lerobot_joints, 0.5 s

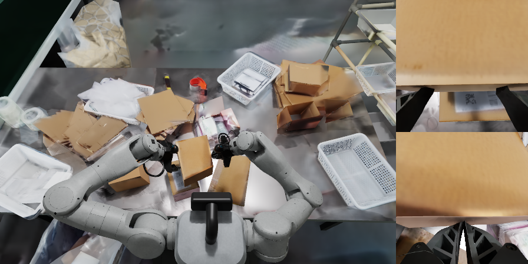R joints -38 -45 47 -114 4 43 77, 394 -16 271, 15 60 -78, 96 10 26, 4. L joints 122 21 -122 -124 -65 38 -37, 366 145 278, 24 -45 -86, -96 -26 -13, 82. Camera -149 24 1281, 56 2 -83, 2 -100 -1
{"right_j1.pos": -38.3, "right_j2.pos": -44.8, "right_j3.pos": 47.4, "right_j4.pos": -114.4, "right_j5.pos": 4.2, "right_j6.pos": 42.8, "right_j7.pos": 76.7, "right_grip.pos": 5, "left_j1.pos": 121.6, "left_j2.pos": 20.6, "left_j3.pos": -122.4, "left_j4.pos": -124.2, "left_j5.pos": -65.0, "left_j6.pos": 37.6, "left_j7.pos": -37.2, "left_grip.pos": 100}

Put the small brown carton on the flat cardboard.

{"right_j1.pos": -34.8, "right_j2.pos": -39.0, "right_j3.pos": 45.6, "right_j4.pos": -114.6, "right_j5.pos": 12.1, "right_j6.pos": 39.2, "right_j7.pos": 75.4, "right_grip.pos": 5, "left_j1.pos": 124.4, "left_j2.pos": 26.7, "left_j3.pos": -127.5, "left_j4.pos": -124.9, "left_j5.pos": -73.4, "left_j6.pos": 38.0, "left_j7.pos": -31.7, "left_grip.pos": 100}
